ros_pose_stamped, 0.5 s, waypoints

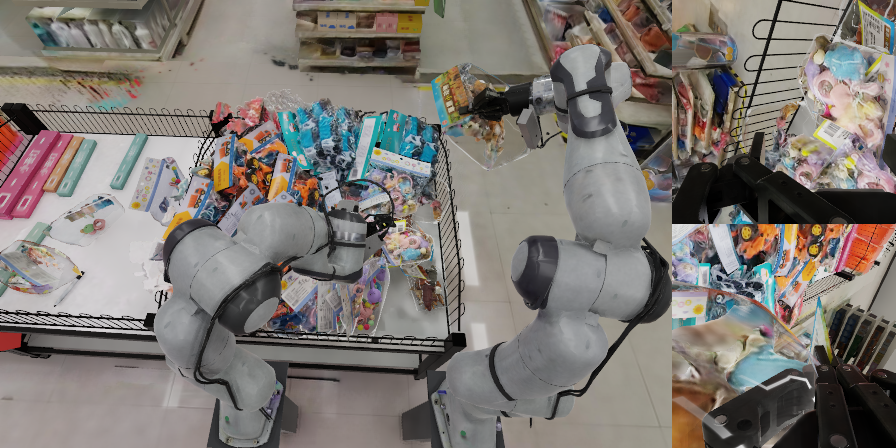R 650 -251 649, 27 80 -53, -18 58 79, 0. L 449 -74 321, 34 -69 -63, -30 56 -77, 88. Camera -129 46 1343, 51 3 -86, 5 -100 -1
right_pose: {position: {x: 0.6498, y: -0.2512, z: 0.6487}, orientation: {x: -0.017, y: 0.875, z: 0.456, w: 0.160}}
right_gripper: {position: 0.0003}
left_pose: {position: {x: 0.4486, y: -0.0740, z: 0.3209}, orientation: {x: -0.214, y: 0.878, z: -0.418, w: 0.093}}
left_gripper: {position: 0.0884}

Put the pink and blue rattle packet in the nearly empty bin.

right_pose: {position: {x: 0.6495, y: -0.2513, z: 0.6488}, orientation: {x: -0.017, y: 0.875, z: 0.456, w: 0.160}}
right_gripper: {position: 0.0000}
left_pose: {position: {x: 0.4081, y: -0.0902, z: 0.2260}, orientation: {x: -0.281, y: 0.882, z: -0.364, w: 0.103}}
left_gripper: {position: 0.0883}
